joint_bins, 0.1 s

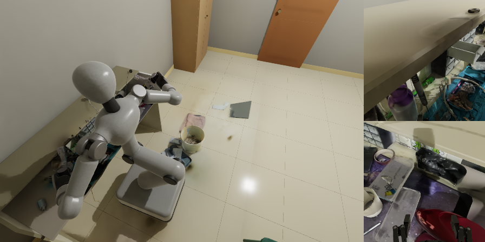R joints -55 43 60 -90 33 8 68, 257 -537 159, 71 38 -59, 48 -88 1, 69. L joints -4 57 39 -95 -37 -1 -17, 423 180 44, 62 -64 -45, -74 -67 -7, 21. Camera -610 515 1236, 24 -61 -75, -93 -36 0

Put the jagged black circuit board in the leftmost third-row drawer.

128 128 128 128 128 128 128 255 127 126 128 130 128 128 127 76
